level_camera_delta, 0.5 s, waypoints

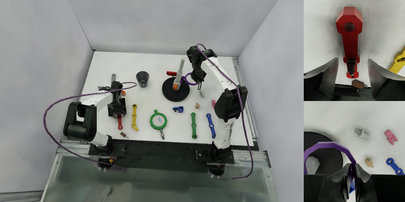R 282 768 545, 39 87 29, 77 -14 -62, 8. L -204 905 379, -1 100 10, 99 0 16, 53. Camera 930, 0 88 47, 100 0 0

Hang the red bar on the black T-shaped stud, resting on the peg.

R500500500500500500492 L499505499500501500501
